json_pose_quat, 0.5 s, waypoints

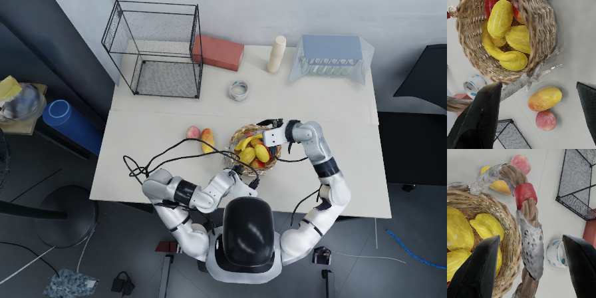R 357 -47 256, 24 74 -63, 81 20 55, 45. L 212 25 237, 41 -28 -87, -68 54 -49, 53. Camera 21 55 1039, 33 2 -94, 5 -100 0
{"right": {"position": [0.357, -0.047, 0.256], "rotation": [0.099, -0.473, -0.769, -0.418], "gripper": 0.045}, "left": {"position": [0.212, 0.025, 0.237], "rotation": [0.124, -0.425, 0.868, -0.222], "gripper": 0.053}}

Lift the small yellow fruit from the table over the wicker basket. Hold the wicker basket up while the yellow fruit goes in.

{"right": {"position": [0.340, -0.097, 0.310], "rotation": [0.102, -0.474, -0.767, -0.421]}, "left": {"rotation": [0.124, -0.426, 0.869, -0.222]}}
